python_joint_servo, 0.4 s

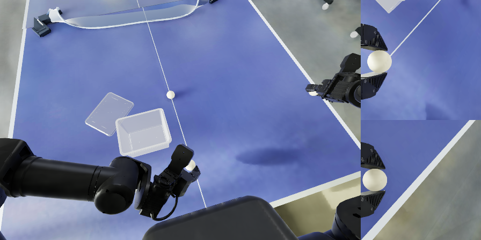R joints -52 -94 74 -81 -124 20 -30, 427 -728 65, 42 -40 -81, -69 -72 0, 39. L joints -98 36 -117 -144 121 14 59, 251 -52 96, 32 -41 -86, -77 -64 2, 39. Camera 148 12 747, 41 -12 -91, -27 -96 0
right.servo_j([-0.902, -1.635, 1.283, -1.421, -2.160, 0.352, -0.522])
right.gripper.move(0.039)
left.servo_j([-1.706, 0.637, -2.040, -2.521, 2.119, 0.242, 1.030])
left.gripper.move(0.039)

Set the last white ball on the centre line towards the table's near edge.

right.gripper.move(0.035)
left.servo_j([-1.657, 0.592, -2.078, -2.507, 2.011, 0.246, 1.006])
left.gripper.move(0.035)
